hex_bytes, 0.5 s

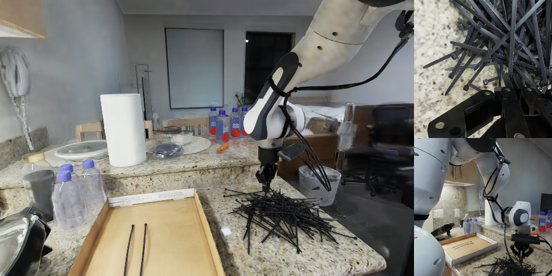R 217 378 690, -1 100 0, -68 0 -73, 6. Camera 426, 0 25 97, 100 2 0

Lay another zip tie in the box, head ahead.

8018095AD807801808FF8
